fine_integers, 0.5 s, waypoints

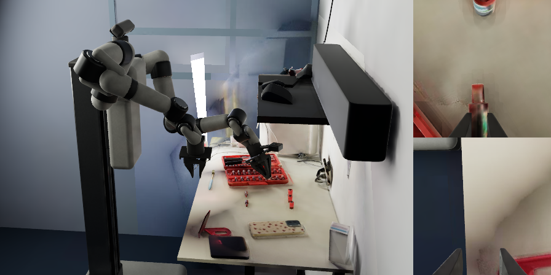R 302 -285 154, 0 16 -99, 100 -1 0, 22. L 547 -58 58, 47 -25 -85, -47 -88 0, 9. Camera 489 -1752 825, -10 93 -34, 99 10 0
30209,-28486,15388,-21404,-21287,-1759,2200,54722,-5831,5813,28151,-7056,8040,901

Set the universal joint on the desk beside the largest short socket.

30203,-28480,15392,-21421,-21368,-1668,2318,54363,-10613,3684,27032,-9371,7581,0
